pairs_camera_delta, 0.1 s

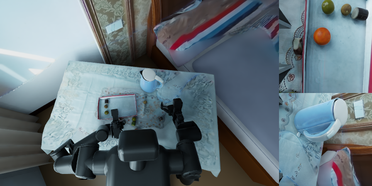R 212 53 1040, -14 -59 80, 99 -15 6, 107. L -162 226 1154, -5 -5 100, 99 -14 4, 64. Camera 1219, -1 -34 -94

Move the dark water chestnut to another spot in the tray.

L: position x=+0 y=+1 z=+1 rotation rx=-0.1 ry=+0.1 rz=-0.1 grip=+1
